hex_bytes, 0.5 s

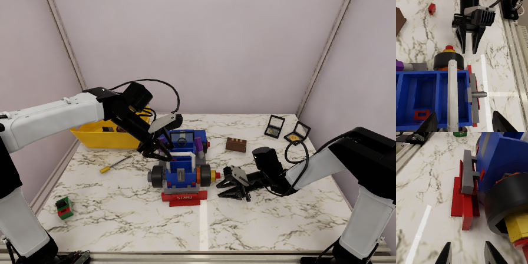R 85 594 386, -93 37 -5, -8 -7 99, 31. L -86 445 428, 71 70 -10, 2 -16 -99, 57. Camera 647, 1 65 76, 100 -1 0

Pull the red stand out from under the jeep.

80480B8A98137F4849AC87F980280F7EF805800619
